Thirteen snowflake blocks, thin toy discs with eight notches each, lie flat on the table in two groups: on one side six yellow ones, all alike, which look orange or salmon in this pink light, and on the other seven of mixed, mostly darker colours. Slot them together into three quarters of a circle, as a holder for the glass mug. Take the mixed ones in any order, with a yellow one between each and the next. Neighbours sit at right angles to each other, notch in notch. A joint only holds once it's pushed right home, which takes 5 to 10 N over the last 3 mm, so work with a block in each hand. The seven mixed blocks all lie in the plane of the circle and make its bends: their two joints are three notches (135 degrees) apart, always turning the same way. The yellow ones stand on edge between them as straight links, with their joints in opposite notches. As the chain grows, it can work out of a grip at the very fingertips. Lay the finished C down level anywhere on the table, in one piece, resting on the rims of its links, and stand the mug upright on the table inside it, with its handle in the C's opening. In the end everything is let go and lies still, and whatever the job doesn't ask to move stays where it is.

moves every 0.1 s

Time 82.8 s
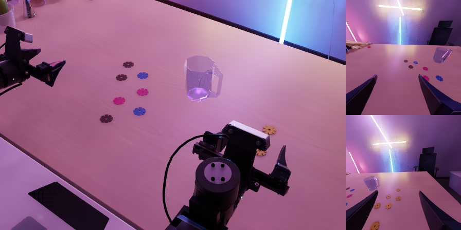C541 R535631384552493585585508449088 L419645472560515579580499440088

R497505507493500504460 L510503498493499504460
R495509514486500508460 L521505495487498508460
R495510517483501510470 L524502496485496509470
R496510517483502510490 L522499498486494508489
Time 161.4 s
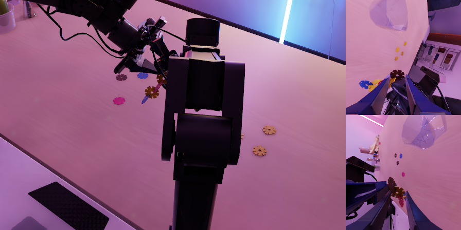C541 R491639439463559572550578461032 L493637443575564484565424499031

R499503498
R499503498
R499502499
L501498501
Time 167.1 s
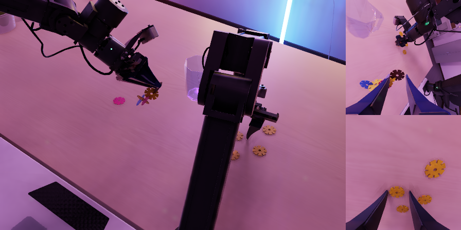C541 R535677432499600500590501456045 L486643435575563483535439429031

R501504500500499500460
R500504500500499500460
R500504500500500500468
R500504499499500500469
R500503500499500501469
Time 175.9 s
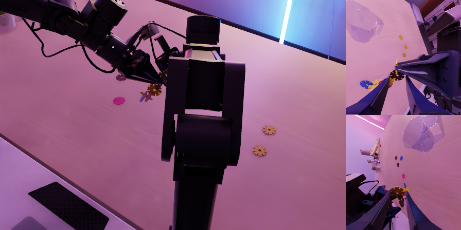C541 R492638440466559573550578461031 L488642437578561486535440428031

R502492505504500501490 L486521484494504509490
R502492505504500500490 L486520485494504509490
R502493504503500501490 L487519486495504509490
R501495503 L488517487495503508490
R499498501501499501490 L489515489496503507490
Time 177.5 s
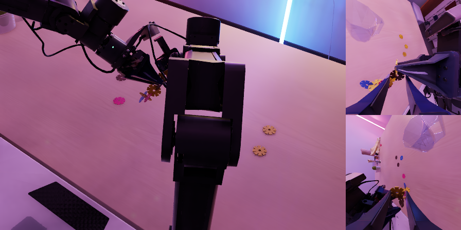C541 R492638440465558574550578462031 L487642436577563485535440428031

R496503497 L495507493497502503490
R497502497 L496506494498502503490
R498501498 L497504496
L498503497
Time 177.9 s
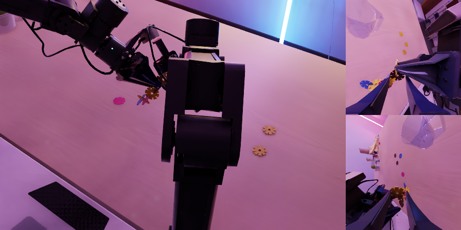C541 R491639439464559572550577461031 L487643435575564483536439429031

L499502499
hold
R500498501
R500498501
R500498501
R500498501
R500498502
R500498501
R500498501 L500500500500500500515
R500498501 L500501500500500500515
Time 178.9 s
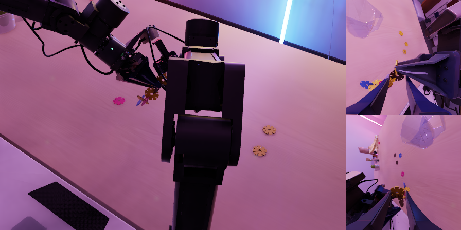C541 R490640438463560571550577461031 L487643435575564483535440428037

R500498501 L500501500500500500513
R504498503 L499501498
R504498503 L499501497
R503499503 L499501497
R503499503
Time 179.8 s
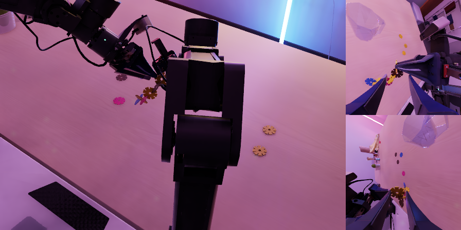C541 R490639439462559571550578462031 L483638438576563485537440429045

R503501501 L474515516498494518500
R503500501 L474523518499493522500
R503499501 L474529517498493525500
R503499501 L473530517498493526500
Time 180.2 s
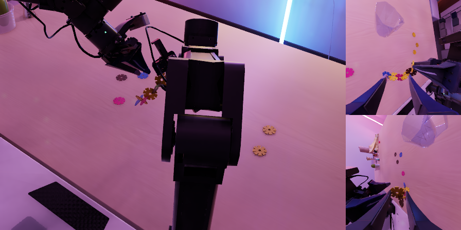C541 R490640439463560571550578461031 L478642446563577492555448434045

R503499501 L472529517498492525500
R502499501 L471528516498492525500
L471527516497492525500
L471526516497492525500
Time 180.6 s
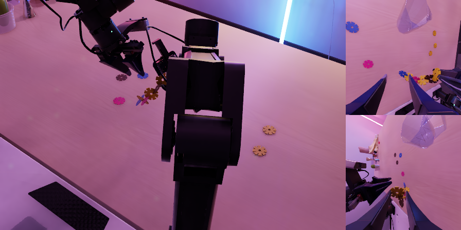C541 R490640439463560571550577461031 L472649454544590497572463441045

L470525515497492526500
L469525515496492526500
L469524515496491526500
L468524514496491526500
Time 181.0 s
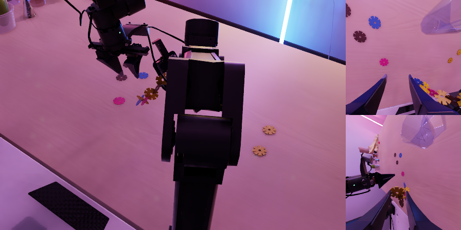C541 R490640439463560571550577461031 L467656463521598500585482450045

L469526511497492524500
L470529509497493522500
L476532503497496516500
L481533498497498511500
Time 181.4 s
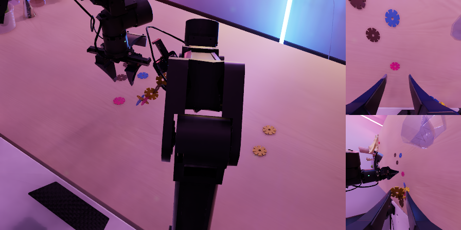C541 R491640439463560571550577461031 L462666468504600500590496457045

L485522495497500507500
L487511494497500506500
L488503493497500506500
L487503492497500507500
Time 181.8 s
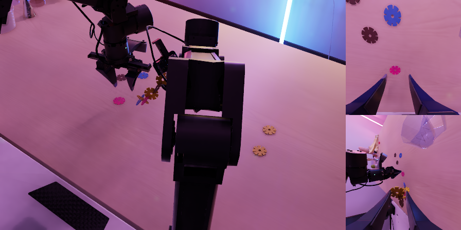C541 R491639439463560572550577461032 L462669468504600500590496457045

L486503492497500507500
L485503492497500507500
L488503494498500505500
L492502496499500503500
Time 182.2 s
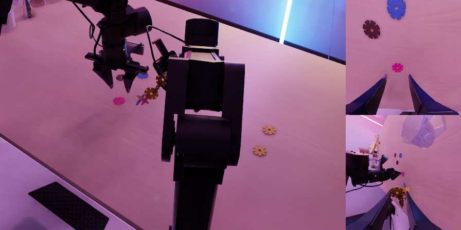C541 R491639439463560572550577461032 L459670467500600498590500457045

L496500498
hold
hold
hold
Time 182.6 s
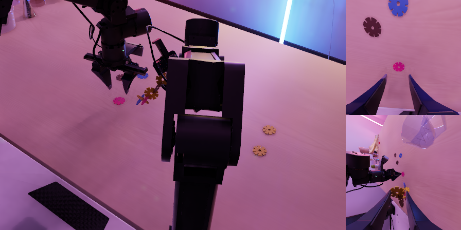C541 R491639439463560572550577461032 L458670467498600498590501457045

hold
L501509500
L501518500
L502518501
L502514501
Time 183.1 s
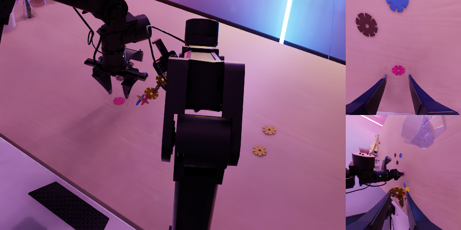C541 R491639439463560572550577461032 L458674466499600498590501457045

L502510501
L501510501
L501510501
L501510501
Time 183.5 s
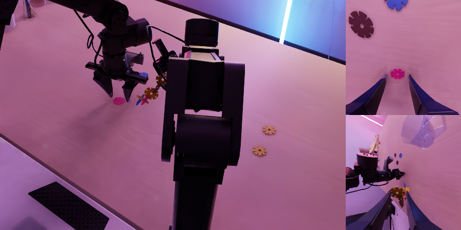C541 R491639439463560572550577461032 L458677467499600498590500457045

L500507500
L500505500
L500504500
L500504500
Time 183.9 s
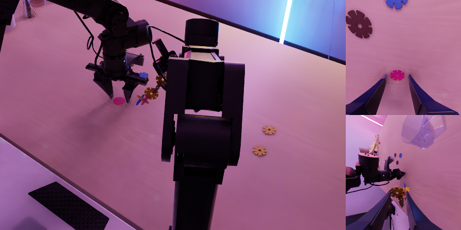C541 R491639439463560572550577461032 L458678467499600498590500457045

L500503500500501501460
L500503500499501501460
L498503501499500501468
L498503500500500501469
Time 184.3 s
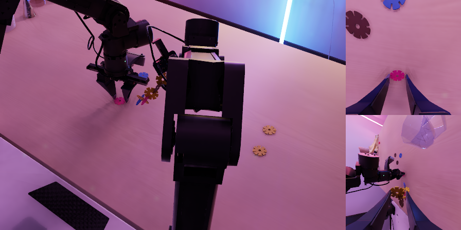C541 R491639439463560572550577461032 L459678466499600498590500457031

L499503500500500501469
L499503500500500501469
L499490500
L499477500
L506466497497498494490
L516459494496496487490
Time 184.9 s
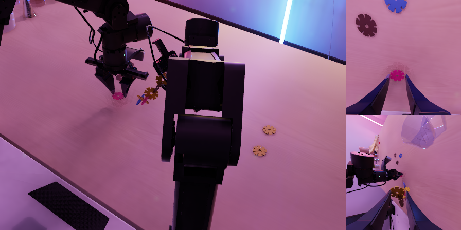C541 R491639439463560572550577461032 L459671466501600497591498458031

L524460490494494482490
L526463488493492480490
L527465487492492478490
L529465488492492477490
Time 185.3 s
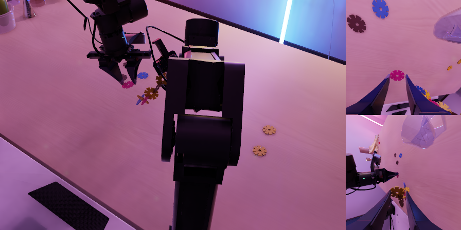C541 R491639439463560572550577461032 L467660462523597490591475467031

L529465488492492478490
L529464488493491478490
L529463488493491477490
L529462488492492477490
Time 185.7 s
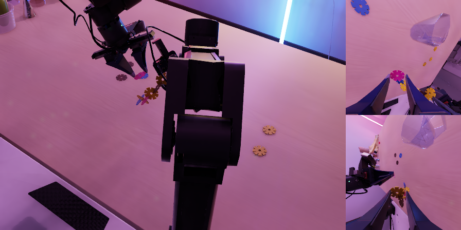C541 R491639439463560572550577461032 L476650458547587486585451481031

L530461487492493477490
L530460487493493477490
L530459487494494480490
L530459488495495483490
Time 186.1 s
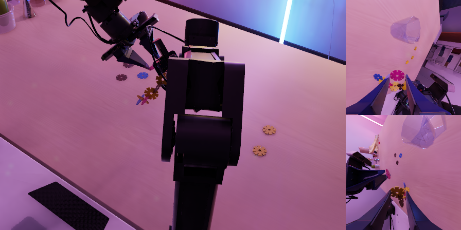C541 R491639439463560572550577461032 L485640454565574485574433493031

L528464487496497486490
L526469488497498487490
L521475490498498489490
L516485492499499492490
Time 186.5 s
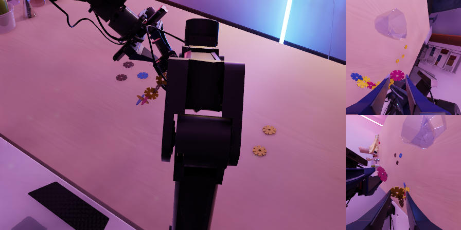C541 R491639439463560572550577461032 L493634450573567485567426499031

L512493494500500494490
L509498495500500496490
L508498495500500496490
L507495496501501496490
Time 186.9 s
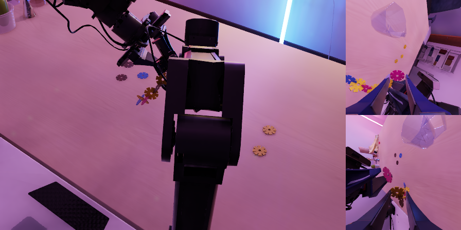C541 R491639439463560572550577461032 L495636448574566486566425500031

L504493496501501496490
L502494496501501497490
L500495494500501497490
L501492494501501496490
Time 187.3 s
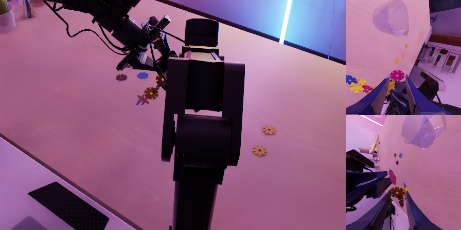C541 R491639439463560572550577461032 L494638446573567485567426499031

L502490496501500495490
L503488498501500495490
L504487500501501496490
L504488500501501496490
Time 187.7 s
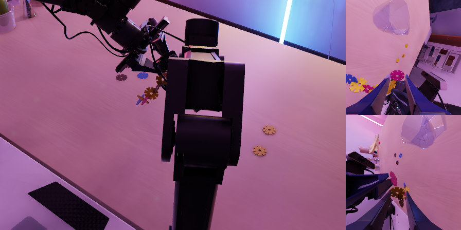C541 R491639439463560572550577461032 L494638446574566486567426500031

L504488499501501496490
L504488499501501496490
L503490499500501497490
L502492499
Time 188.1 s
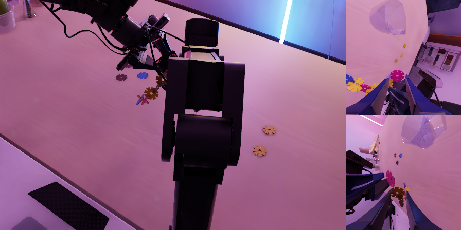C541 R491639439463560572550577461032 L494636446575565486565424499031

L501496499
L500498500
hold
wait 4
L499500499499500499490
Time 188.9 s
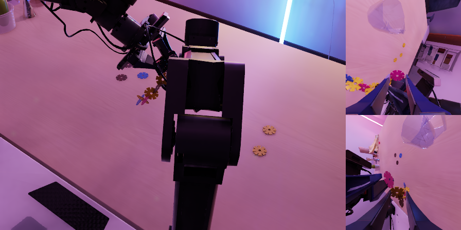C541 R491639439463560572550577461032 L495636445576564485564423499031

L498500499498499499490
L497502497
L497504497
L497505497
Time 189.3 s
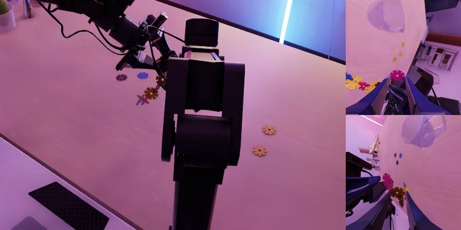C541 R491639439463560572550577461032 L494635445576563485563423500031

L497504498
L497505497
L497505496
L497505496
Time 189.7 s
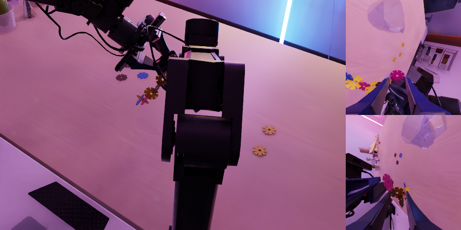C541 R490639439463559571550578461032 L493635444577562486562422500031

L497506496
L497505497
L498505497
L498506497
L497505496
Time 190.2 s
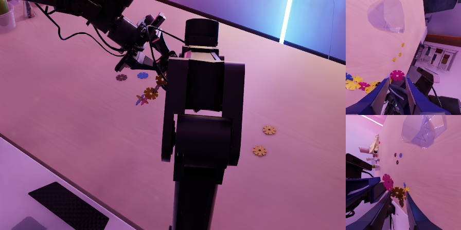C541 R490639439463560571550578461032 L493635444577562486562422500031

L498505497
L498504497
L498504498
L498504498
L498503498
L498503498
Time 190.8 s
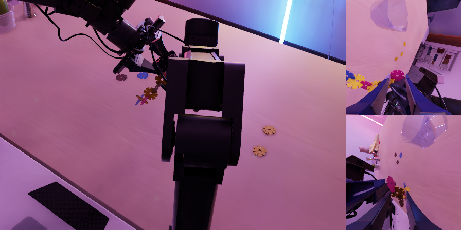C541 R490639439463559571550578461032 L493637443576563485564423501031

hold
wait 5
R503497503501501500490 L498503497500501501490
R505493506502501500490 L496507493499501502490
R505489508504501500490 L494511491498502503490
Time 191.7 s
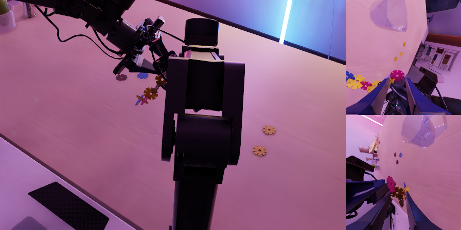C541 R490639439463560571550577461032 L493637443577562485563422501031

R507485511506502499490 L492514489497503505490
R506486511507502499490 L492513489497503506490
R506486510507502499490 L492513489496503506490
R506486510507502499490 L492513489496503506490
R506486510507502499490 L492513489496503506490
R506486510507502499490 L492513489497503506490
R505486510506502499490 L492513489497503506490
R505487510506502499490 L493511489497503505490
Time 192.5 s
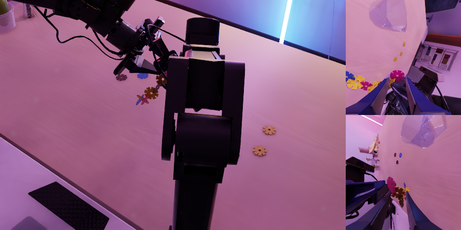C541 R491639439463560571549578460032 L493637443577562486563422500031

R505488509506502498490 L493511490497502505490
R504488509506501498490 L493511490497502505490
R504490507505501499490 L493512489496503505490
R504490507504501499490 L493512489496503506490
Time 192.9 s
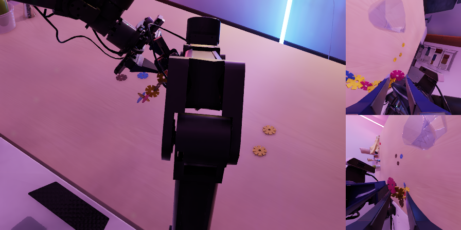C541 R491638440463559572549578462032 L493636444578561487562421500031

R503491506504501499490 L492513488496503506490
R502493505503501499490 L492514488496503506490
R502494504503501499490 L491515487495504507490
R501494504503501499490 L491515487495504507490
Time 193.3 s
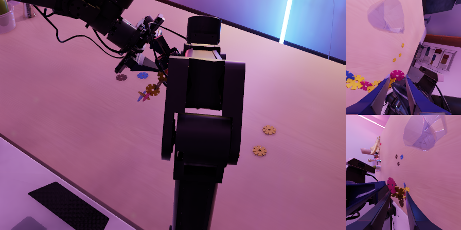C541 R491638440464558573549578462032 L493636444578561487561421500031

R501494504503500499490 L491515487495504507490
R494507494497498500490 L498502496498502502490
R486520484492496501490 L505489507501500498490
R486521484492496502490 L505490506501500497490
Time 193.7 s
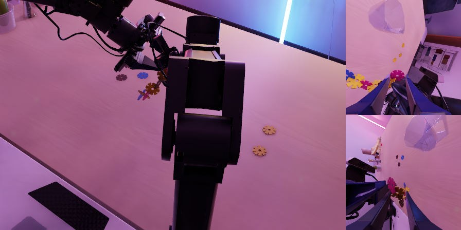C541 R491638441464557574550579463032 L493635445577562487562422500031

R488522483491496502490 L505492505501499497490
R488522482490496502490 L505492505501499497490
R489522482489496502490 L505492504501499497490
R490520483490497502490 L504494503
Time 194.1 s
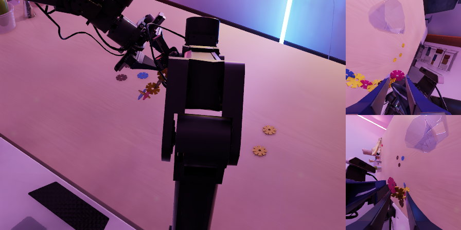C541 R491638441465557574550579464032 L493635445577562487563422500031

R490518484491497502490 L503495502501500498490
R492515486492497502490 L502498500500500499490
R493513488493497502490 L500501498499500500490
R494511489494498502490 L500502497499501501490
R493510490495497502490 L499504496
R493509491495497502490 L498504495
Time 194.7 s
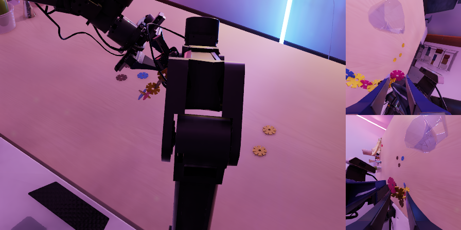C541 R491638441465557575550579463032 L493635445577562487562422500031

R494508492495497502490 L497505494
R493509492495497502490 L497505494
R494509492495497502490 L498505495
R494508492495498501490 L498504495
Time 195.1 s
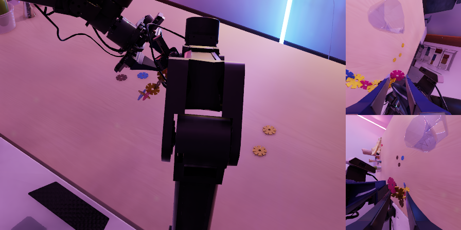C541 R491638441465557574550579463032 L493635445578561487562421500031

R494508492495498501490 L498504495
R494508492495498501490 L498504495
R494509492495498501490 L498505495498501502490
R495507494496498501490 L499503497
R496505495497498501490 L500501498
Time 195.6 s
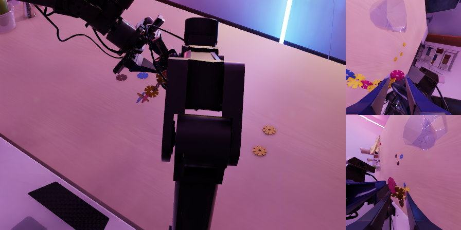C541 R491639439464559572550578462032 L492637444577563486563423500031

R497504496
R498503497
R498502498 L501498501
R498502499 L501498501
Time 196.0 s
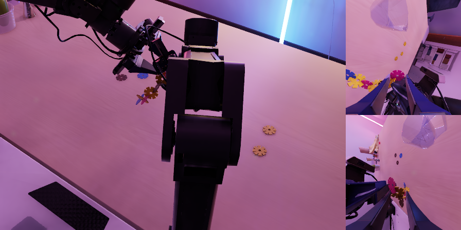C541 R490639439463559572550578461032 L492637443576563485564423501031

R499502499 L501498501
L501498501
L501498501
L501498501
L501498501
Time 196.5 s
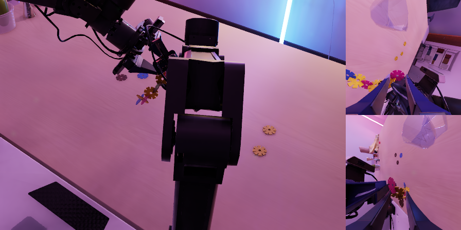C541 R490639439463559572550578461032 L492637443576563485564423501031

R500501499499500500514 L501498501
R500501499499500500514
R500501499500500500513
R498502499 L501499503
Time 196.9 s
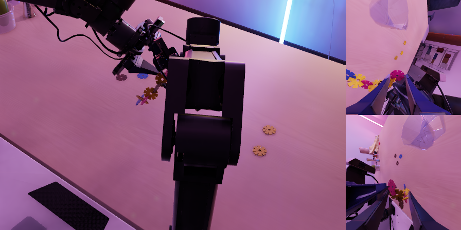C541 R491639439464559572550577461043 L492637443576563483564423501031

R498502499 L501499503
R498501499 L501499503
R498501499 L501499503
R502495491 L501499503
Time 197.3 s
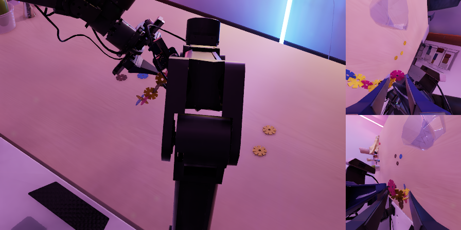C541 R491639439464559572550578462044 L492637443576563483564423501031

R506489483 L501499502
R515494477493500498500 L501499503
R523506476487500495500 L500500504
R528521476480499492500 L498502502507504499490
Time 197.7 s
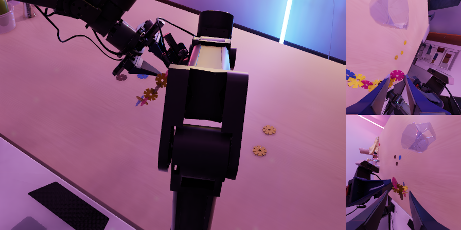C541 R498634434466563570552575459045 L492638442576563483564423500031

R528529475476498490500 L497502499513509497490
R529534475474498489500 L496502497516512496490
R529534474474499489500 L497498496517513494490
R530532473474499489500 L498498496517513494490
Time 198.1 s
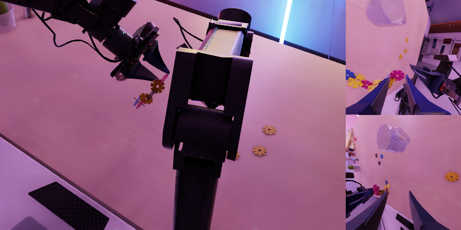C541 R509643430475581552562555444045 L490641440574564482561424478031

R529531473474499490500 L498498496517513494490
R529530472474499490500 L498499496517513494490
R529529471473498490500 L498499496517513494490
R529528471473498490500 L498499496518514494490
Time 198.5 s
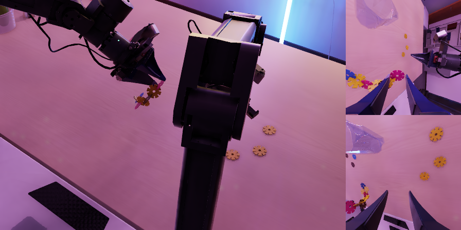C541 R520652425487595530568531433045 L488643438574564481551428454031

R529527470474499490500 L498498496518514494490
R526529471475499491500 L498498496517513494490
R524531472477499492500 L498499496517513494490
R514534477483499495500 L500497499512508495490
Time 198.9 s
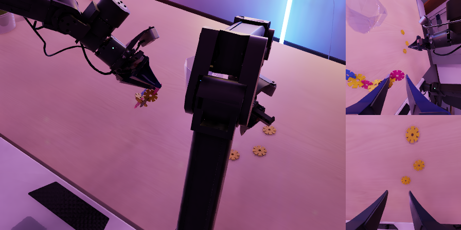C541 R530662420498600508570508429045 L486644435574565481539436434031

R506535481488499498500 L501495502506504497490
R500523486492499500500 L503494503503500497490
R499511487494500500500 L502494502
R499503487494500500500 L503494503
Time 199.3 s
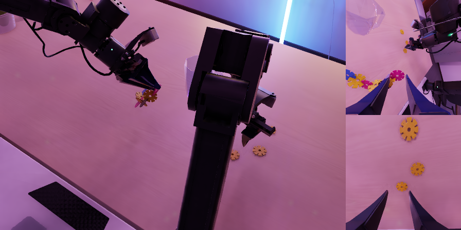C541 R531669420499600505571504430045 L486644435574565481537438431031

R498502486494500501500 L503493502
R498501486494500501500 L502495502
R498501486494500501500 L502496502
R499501488495500501500 L501497501
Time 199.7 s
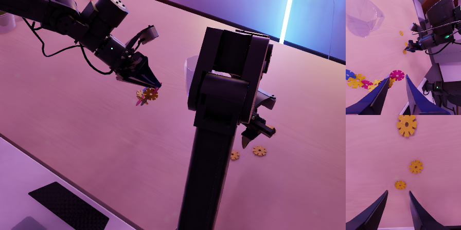C541 R531669418498600502571502430045 L486643436575564482536438430031

R499501492497500500500 L501498501
R500500496
hold
hold
